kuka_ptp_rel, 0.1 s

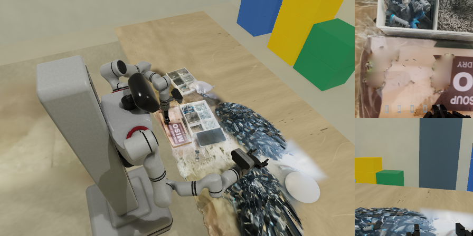R joints 8 113 -59 -87 -108 -48 124, 522 -332 175, 93 25 -25, 26 -97 1, 63. L joints -38 -95 123 117 125 105 -253, 216 159 27, 0 -1 -100, -2 -100 1, 5. Camera -59 -686 1105, 25 60 -76, 92 -39 0

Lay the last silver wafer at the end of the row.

L: PTP_REL {A1 -0.06, A2 0.32, A3 -0.10, A4 0.10, A5 -0.30, A6 0.03, A7 0.37}
L: GRIP(18.2)
